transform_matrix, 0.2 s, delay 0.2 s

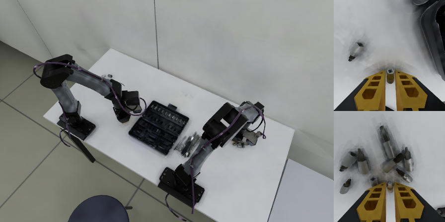R 340 -422 13, -5 2 -100, -100 -2 5, 11. L 145 115 12, 0 0 -100, -57 -82 0, 13. Camera -239 -376 1035, 45 27 -85, 51 -86 0
right matrix: 0.015 -0.999 -0.046 0.340 -1.000 -0.016 0.024 -0.422 -0.025 0.046 -0.999 0.013; gripper: 0.011
left matrix: 0.821 -0.570 0.004 0.145 -0.570 -0.821 -0.003 0.115 0.005 0.000 -1.000 0.012; gripper: 0.013

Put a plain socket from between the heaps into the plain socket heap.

right matrix: 0.088 -0.994 0.060 0.337 -0.996 -0.089 -0.017 -0.405 0.022 -0.058 -0.998 0.099; gripper: 0.000
left matrix: 0.812 -0.575 0.101 0.169 -0.562 -0.816 -0.133 0.131 0.159 0.051 -0.986 0.085; gripper: 0.000
